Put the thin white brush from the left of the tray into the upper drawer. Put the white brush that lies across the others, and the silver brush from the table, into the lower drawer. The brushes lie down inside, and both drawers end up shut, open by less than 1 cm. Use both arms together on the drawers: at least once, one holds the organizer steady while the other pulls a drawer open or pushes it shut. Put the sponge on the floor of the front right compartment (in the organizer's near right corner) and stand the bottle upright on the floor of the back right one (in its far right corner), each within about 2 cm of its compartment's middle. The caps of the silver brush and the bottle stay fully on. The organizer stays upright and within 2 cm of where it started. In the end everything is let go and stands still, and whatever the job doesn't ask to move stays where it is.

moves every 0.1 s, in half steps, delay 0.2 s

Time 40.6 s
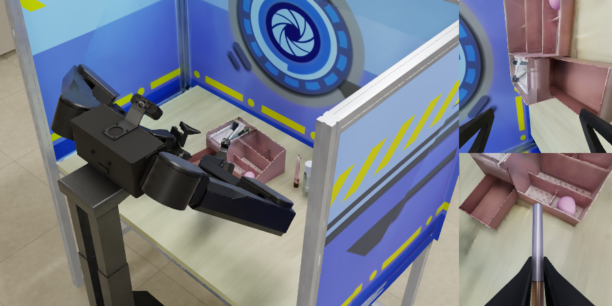C539 R492852651515576564593511466012e534810570 L468847687579540547468591475097e377780691

R456506553500508514500 L416512519503510494500
R474506536501506510500 L436514517
R475506538501506510500 L433524528504504502500e445496483
R471510542500508511500 L431518529504514493500e444496481
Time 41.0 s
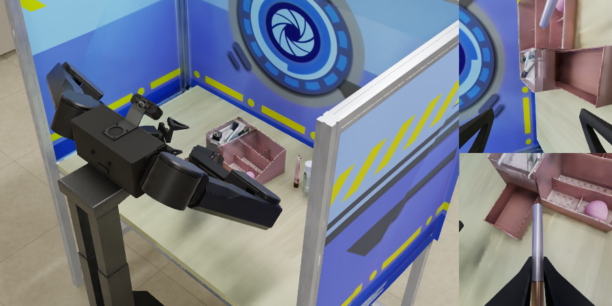C539 R483850661510575565591520464012e526814578 L458846689585534541473594479097e366777689

R455506557500508514500 L405522554507510493500
R465504539500504511500 L428520549508502500500
R479506531500506508500 L432522539507504502500
R486512529498508507500 L436516525506512494500
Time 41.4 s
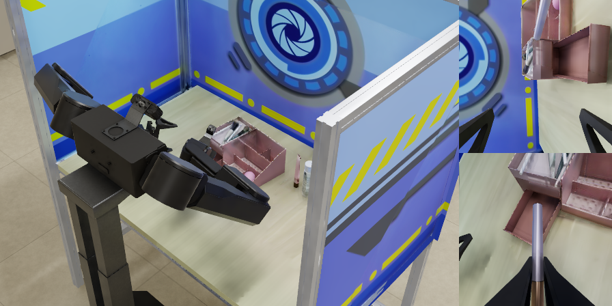C539 R474849669504575566589528463012e519817584 L448847695590527534478596484097e359777687

R476512533497508508500 L421522542506506497500
R472510529500504508500 L424526542506504500500
R484514524500504506500 L440520529506504500500
R500520511496506504500 L457518519
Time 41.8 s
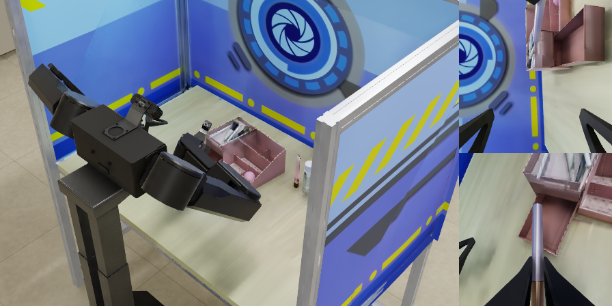C539 R469848675503574567586532461012e513818587 L440847699595518525485598489097e356777686

R501526507497504503500 L469514510500498506500
R500528506 L477508502
R500534500494504503500 L477508502
R500530500 L477508502
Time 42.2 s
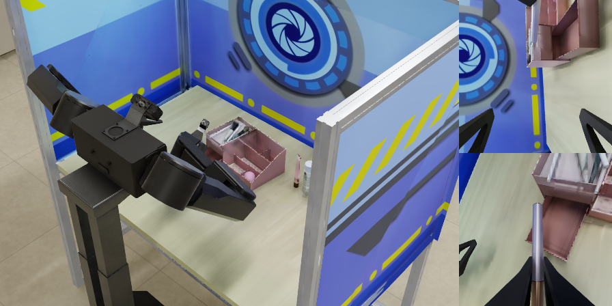C539 R468850677502574568585534460012e511819589 L438848701596517523485598490097e356777685

R504524502 L477508502
R506526500 L482508501
R506528497 L490506498
R506526497 L496504496
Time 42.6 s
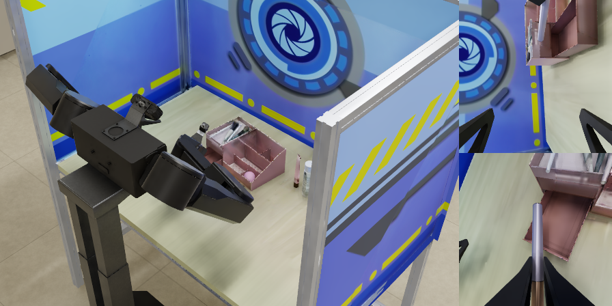C539 R468854677502574567585534460012e509821588 L436849702595518524484598491097e355777685

R506520497 L497502497
R507516499
R507512499
R506512497
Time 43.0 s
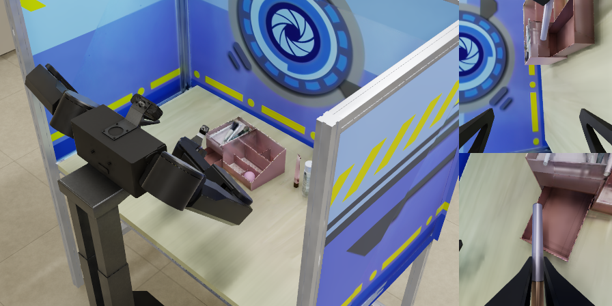C539 R468856677502575567585534459012e509822587 L435849702595519525483598490097e354777685

R506512497
R506512497
R504508499
R503504500
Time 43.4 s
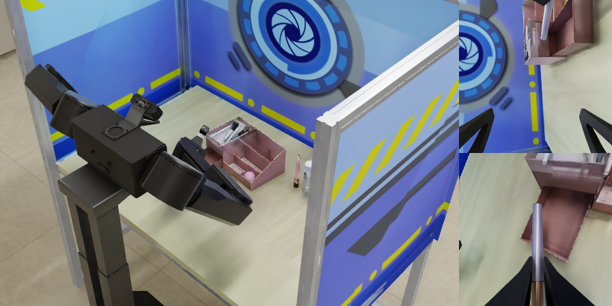C539 R468857677502575566585534459012e508822587 L435849702595519525483598490097e354776685

hold
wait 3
R508510509493500504500
R515522516483500508500
R529526528480504508500
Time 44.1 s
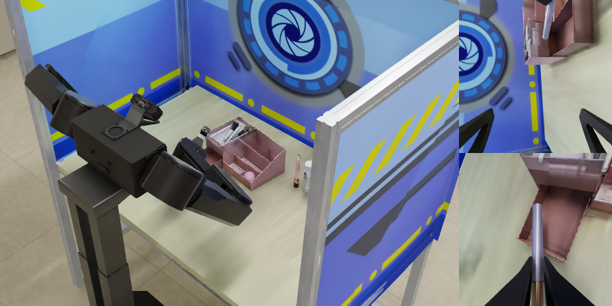C539 R468859677501576564584534458012e508822588 L435849702595519525483598490097e354776685

R539518541483504505500
R538514543489502503500
R539514541493502498500
R537512539497502497500
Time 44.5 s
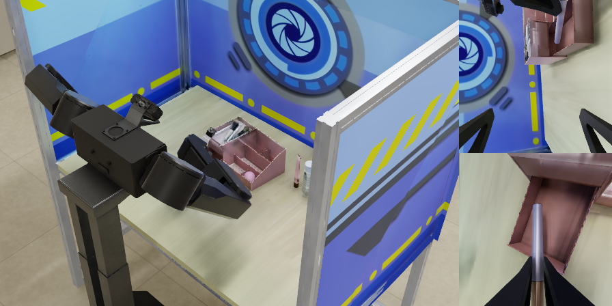C539 R472864683496584555582534454012e508819592 L435849702595519525483598490097e354776685

R534508542502502496500
R527504535
R523502528
R516502520503502497500
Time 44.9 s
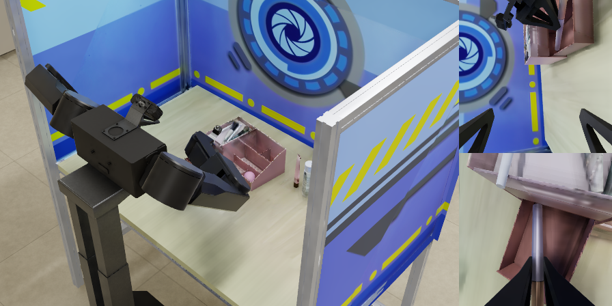C539 R477868689497584554582533453012e507816595 L435849702595519525483598490097e354776685

R515502516507502496500
R507506510507500496500e506492503
R506514506507500496500e504494502
R507512499502498493500
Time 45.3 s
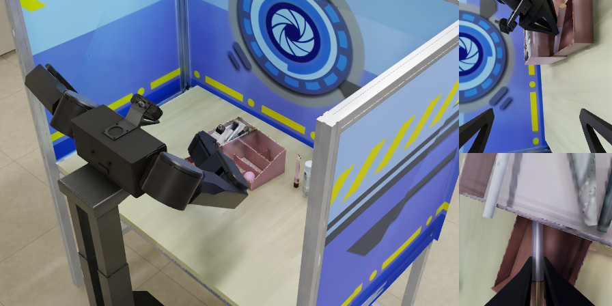C539 R479869692498583556581534453012e506815596 L435849702595519525483598490097e354776685

R513504499
R508500500500498497514
R508500500500498497512
R510500499500498497508
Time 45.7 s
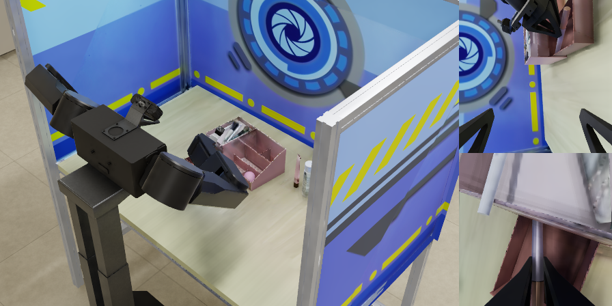C539 R479870692498581558581535454013e506815596 L435849702595519525483598490097e354776685

R508498500
R508498500
R508498500
R507478493
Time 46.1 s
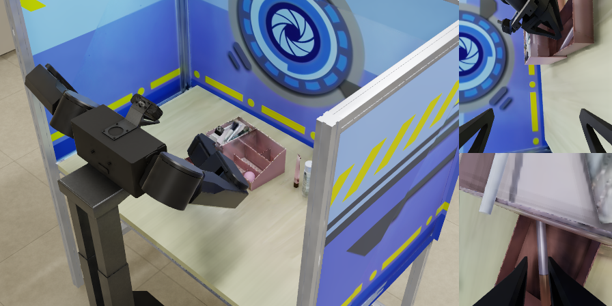C539 R478870692498581558582535454023e506815596 L435849702595519525483598490097e354776685

R506458486
R500424486503498494500
R489404488504496493500
R485400487506494480493
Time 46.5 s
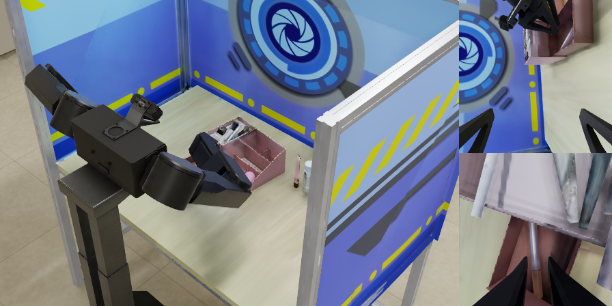C539 R482866689501584555581531450023e509812597 L435849702595519525483598490097e354776685

R492406483504494469493
R495424483501492466500
R499430487502492465500
R509446497501494472500
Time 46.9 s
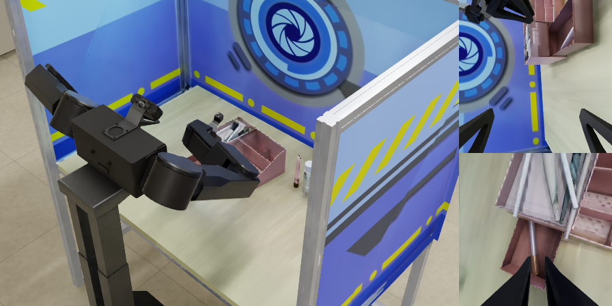C539 R483850685516582554586515450016e513803600 L435849702595519525483598490097e354776685

R511456509502490479500
R529470525503492486500
R540482534503492492500
R558494536500496497500
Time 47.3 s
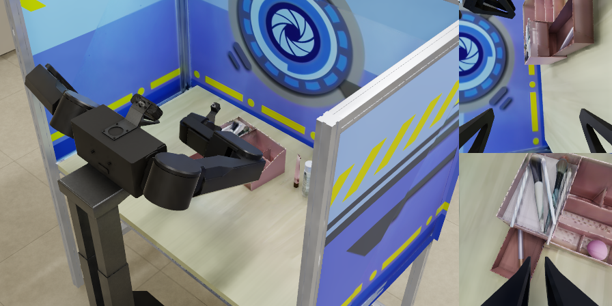C539 R486842686527579555588502453016e516794604 L435849702595519525483598490097e354776685

R567498530
R556496524500504500500
R536502524
R524510519
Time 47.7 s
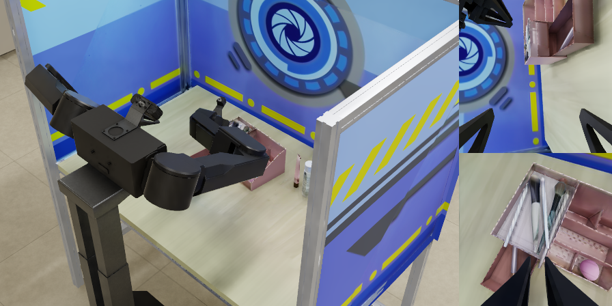C539 R495841692526578556591499458016e518790604 L435849702595519525483598490097e354776685

R519512518
R510510513
R503510511
R494510511
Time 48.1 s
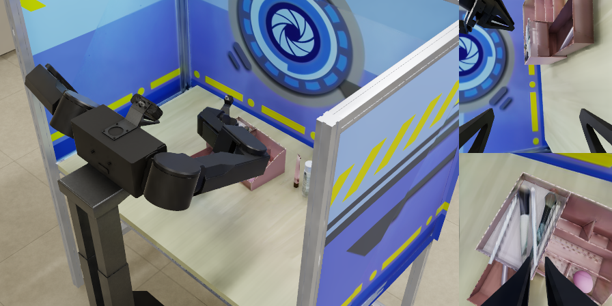C539 R501843695528578556590498457016e518790604 L435849702595519525483598490097e354776685

R490512512
R484514512
R484516509
R484512507
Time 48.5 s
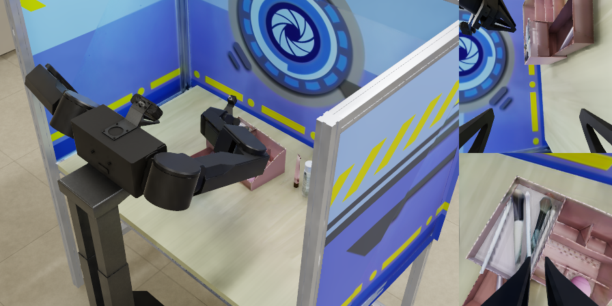C539 R503843697529578556590498457016e518790604 L435849702595519525483598490097e354776685

R484508504
R482506504
R479504504
R479504504
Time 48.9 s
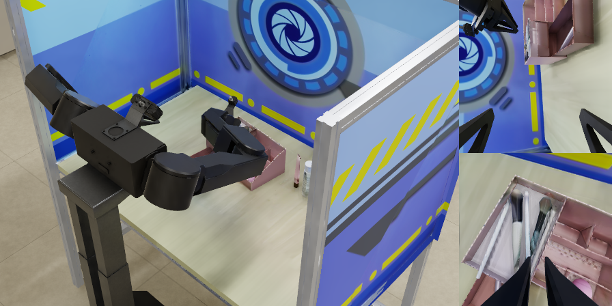C539 R504845698529578556590498457016e517790605 L435849702595519525483598490097e354776685

R483504502
R493502501
hold
hold
